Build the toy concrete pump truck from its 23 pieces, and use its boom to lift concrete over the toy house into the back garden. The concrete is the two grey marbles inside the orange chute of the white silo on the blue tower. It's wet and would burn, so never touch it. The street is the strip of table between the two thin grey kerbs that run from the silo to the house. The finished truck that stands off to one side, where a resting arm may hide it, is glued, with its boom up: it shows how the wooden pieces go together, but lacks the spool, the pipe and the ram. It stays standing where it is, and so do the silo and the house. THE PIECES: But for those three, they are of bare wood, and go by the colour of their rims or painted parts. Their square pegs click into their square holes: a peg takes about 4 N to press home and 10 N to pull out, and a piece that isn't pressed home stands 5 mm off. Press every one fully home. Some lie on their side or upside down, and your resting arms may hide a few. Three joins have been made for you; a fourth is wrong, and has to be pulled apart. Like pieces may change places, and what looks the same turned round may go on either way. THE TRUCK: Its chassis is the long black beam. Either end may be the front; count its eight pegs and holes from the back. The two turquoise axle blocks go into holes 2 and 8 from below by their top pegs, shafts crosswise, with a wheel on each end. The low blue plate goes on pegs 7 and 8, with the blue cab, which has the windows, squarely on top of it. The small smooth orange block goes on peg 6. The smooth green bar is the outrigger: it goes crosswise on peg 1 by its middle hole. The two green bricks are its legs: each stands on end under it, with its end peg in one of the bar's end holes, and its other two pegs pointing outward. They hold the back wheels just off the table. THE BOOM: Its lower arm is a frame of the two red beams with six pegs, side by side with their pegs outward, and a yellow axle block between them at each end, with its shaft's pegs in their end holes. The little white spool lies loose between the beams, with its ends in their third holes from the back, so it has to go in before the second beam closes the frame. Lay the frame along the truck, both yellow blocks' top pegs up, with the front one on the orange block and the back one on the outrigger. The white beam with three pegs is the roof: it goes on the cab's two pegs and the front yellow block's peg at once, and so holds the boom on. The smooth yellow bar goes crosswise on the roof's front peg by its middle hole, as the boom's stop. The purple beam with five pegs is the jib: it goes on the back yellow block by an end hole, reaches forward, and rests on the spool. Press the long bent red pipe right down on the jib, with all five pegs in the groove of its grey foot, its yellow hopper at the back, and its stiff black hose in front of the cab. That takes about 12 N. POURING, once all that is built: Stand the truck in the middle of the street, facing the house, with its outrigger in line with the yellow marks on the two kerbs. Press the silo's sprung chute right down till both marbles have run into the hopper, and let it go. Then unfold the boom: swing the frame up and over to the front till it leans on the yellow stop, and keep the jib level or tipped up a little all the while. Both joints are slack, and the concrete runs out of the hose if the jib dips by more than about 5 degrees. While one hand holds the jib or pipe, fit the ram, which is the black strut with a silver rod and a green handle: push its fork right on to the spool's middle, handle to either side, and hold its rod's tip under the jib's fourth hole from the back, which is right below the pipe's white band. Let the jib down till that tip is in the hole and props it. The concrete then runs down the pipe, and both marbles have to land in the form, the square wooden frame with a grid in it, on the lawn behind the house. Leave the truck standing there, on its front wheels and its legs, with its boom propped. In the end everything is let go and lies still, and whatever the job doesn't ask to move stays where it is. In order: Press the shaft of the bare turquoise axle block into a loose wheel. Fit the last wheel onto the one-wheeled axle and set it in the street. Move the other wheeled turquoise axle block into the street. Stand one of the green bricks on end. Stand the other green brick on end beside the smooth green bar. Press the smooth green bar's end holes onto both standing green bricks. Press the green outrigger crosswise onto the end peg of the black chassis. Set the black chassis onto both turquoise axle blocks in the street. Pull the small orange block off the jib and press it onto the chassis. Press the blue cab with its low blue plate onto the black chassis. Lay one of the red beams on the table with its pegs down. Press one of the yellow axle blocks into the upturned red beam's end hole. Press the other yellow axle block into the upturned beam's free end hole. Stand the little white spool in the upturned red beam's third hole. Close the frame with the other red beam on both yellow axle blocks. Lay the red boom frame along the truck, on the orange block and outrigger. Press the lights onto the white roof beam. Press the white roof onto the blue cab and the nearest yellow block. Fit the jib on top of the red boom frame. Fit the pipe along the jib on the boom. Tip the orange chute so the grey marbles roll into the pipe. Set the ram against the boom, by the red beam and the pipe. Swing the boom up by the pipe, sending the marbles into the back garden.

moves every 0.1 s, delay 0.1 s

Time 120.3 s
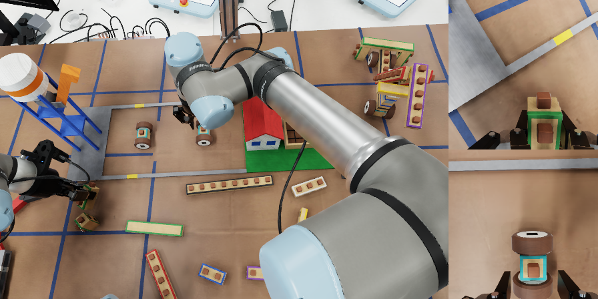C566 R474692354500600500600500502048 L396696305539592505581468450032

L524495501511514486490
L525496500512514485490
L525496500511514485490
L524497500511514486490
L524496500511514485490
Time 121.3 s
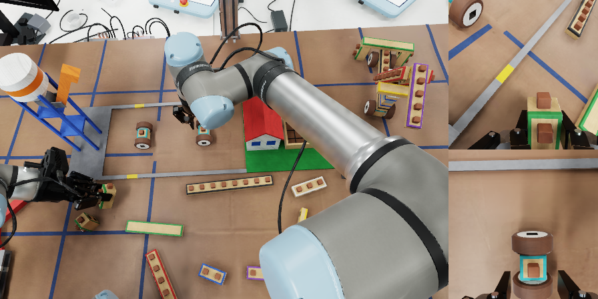C566 R474692354500600500600500502048 L410694305568573508550462422032

L523495501511514486490
L524495501511514486490
L523495501511514486490
L524495501511514485490
L524495501512514485490
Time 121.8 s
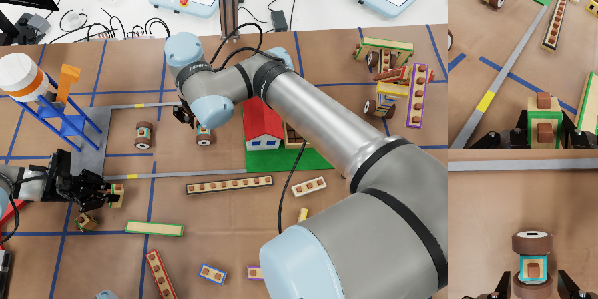C566 R474692354500600500600500502048 L417693304579561504532465412032

L523496501511514486490
L524496500512514485490
L524496500512514485490
L523496500511514486490
L524496500511514486490
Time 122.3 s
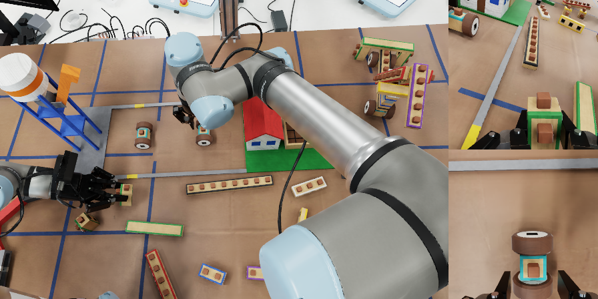C566 R474692354500600500600500502048 L425692304588548498513472405032

L524496500511514485490
L523496500511514486490
L523496500511514485490
L523496500511514486490
L522496500510513486490
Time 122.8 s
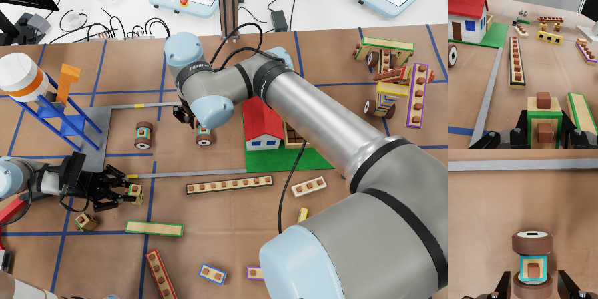C566 R474692354500600500600500502048 L432691303593534489495483402032

L518496501508510489490
L516497501508510490490
L515498501507509491490
L515499500507509491490
L514500500507508492490
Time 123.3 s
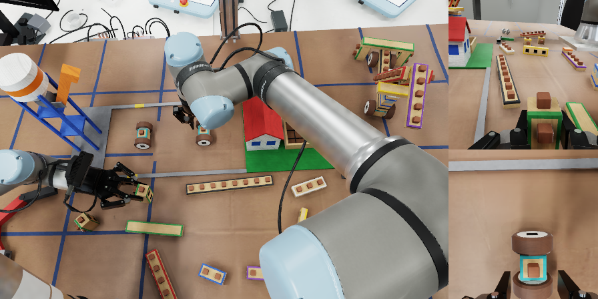C566 R474692354500600500600500502048 L437690303595524481482493402032

L511503500505506493490
L508505501504505495490
L505507501502503497490
L504507501502502498490
L503507501
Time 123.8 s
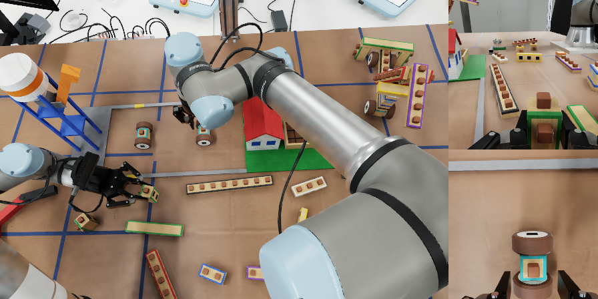C566 R474692354500600500600500502048 L440691303595519476476499403032

L503507501501502499490
L502506501
L501505501
L501505501
L500505501
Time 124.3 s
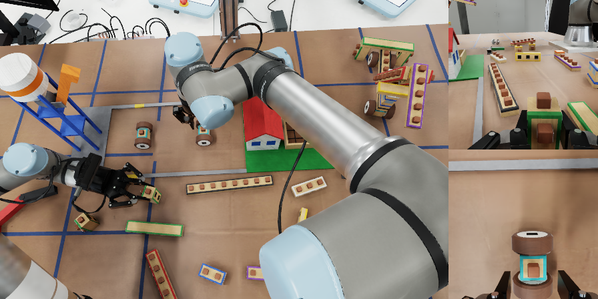C566 R474692354500600500600500502048 L441693303595518475474500403032

L500504501
L500504501
L500504501
L501504501
L501504501
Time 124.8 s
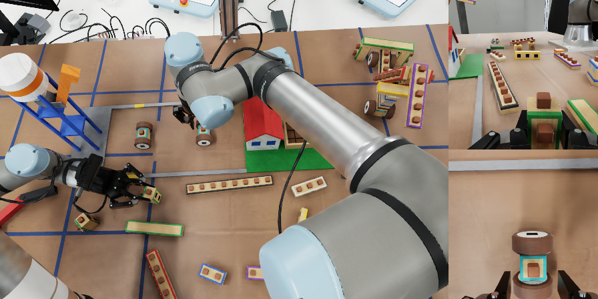C566 R474692354500600500600500502048 L441695303595518475474500403032

L501504501
L500504501
L500503501
L500503501
L500503501
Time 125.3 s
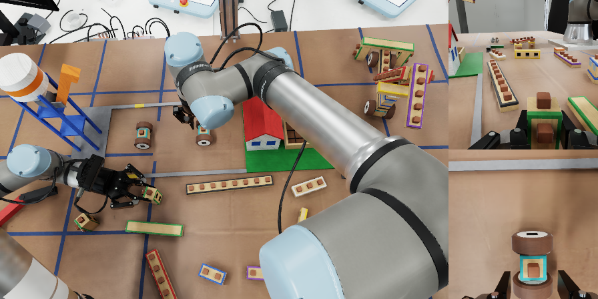C566 R474692354500600500600500502048 L441696303595518474474500403032

L500503501
L500503501
hold
hold
hold
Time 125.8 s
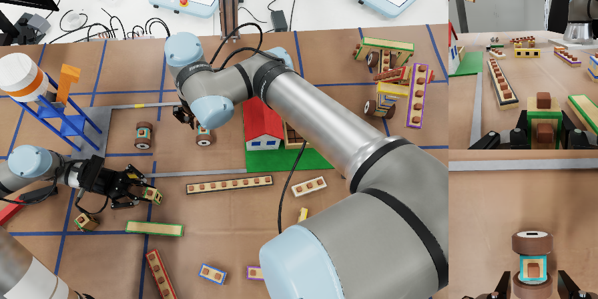C566 R474692354500600500600500502048 L441697303595518474474500403032

hold
L500500501500500500516
L500500501500500500516
L500500501500500500516
L500500501500500500516
L500500501500500500514
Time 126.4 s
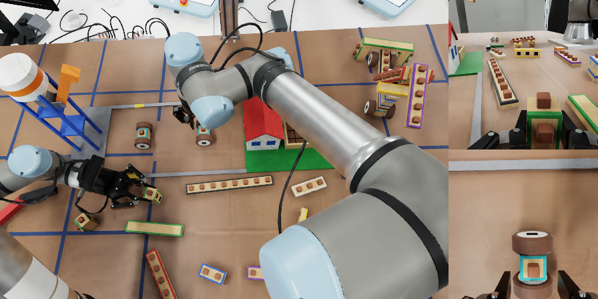C566 R474692354500600500600500502048 L441697303595518474474500403040

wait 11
L496499500
L491498502
L486497503
L481496504
L478496505
L479496505
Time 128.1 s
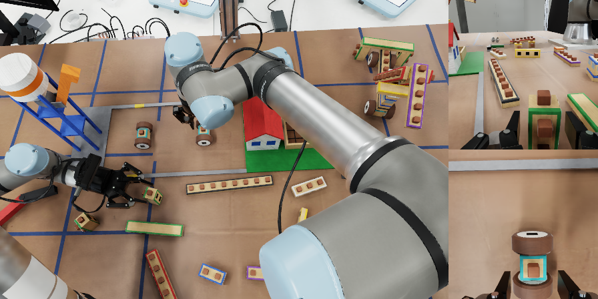C566 R474692354500600500600500502048 L438696304595518474474500403048

L481491503501499505500
L483487502502499510500
L489480499503499517500
L495475495504498523500
L500472493505498527500
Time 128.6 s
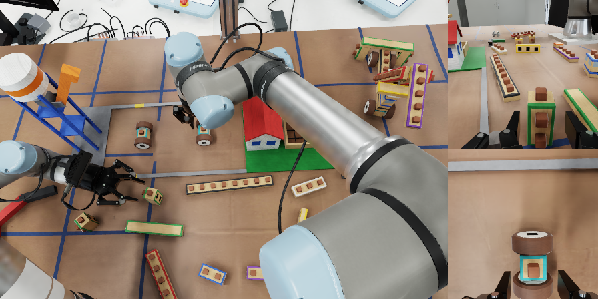C566 R474692354500600500600500502048 L433693305594525475475499403048

L504470492505498530500
L506469491506498531500
L506469491506498532500
L508471489506498532500
L509474488506497532500
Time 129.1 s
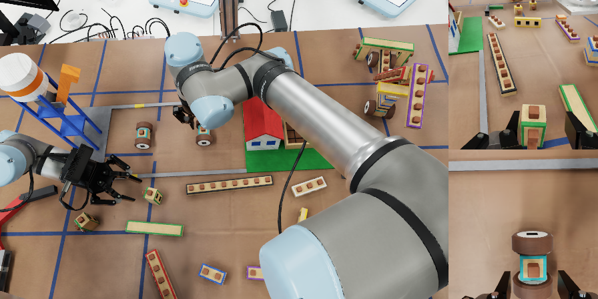C566 R474692354500600500600500502048 L434685302582553479477497403048

L511481486505497530500
L512487484505497528500
L512492484504498525500
L513496484504498523500
L513498483504498522500
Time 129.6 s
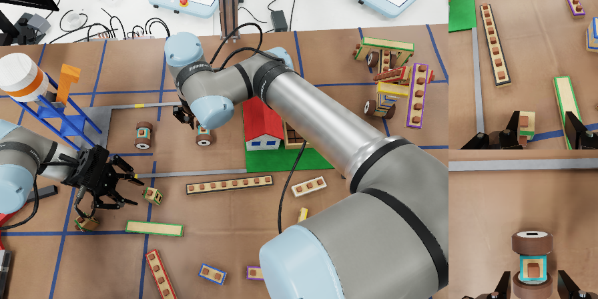C566 R474692354500600500600500502048 L437679298562577484480496402048

L514499483504498521500
L514500482504498521500
L514500482504498522500
L514500482504499522500
L514500482504499522500
